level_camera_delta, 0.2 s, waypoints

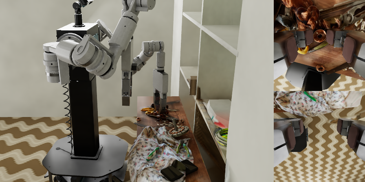R -45 534 1360, -2 100 0, -9 -1 -100, 101. L 152 851 1927, 0 100 0, 32 0 -95, 36. Camera 889, 0 34 94, 100 0 0

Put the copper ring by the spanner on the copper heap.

R500500500 L500500500500500500510
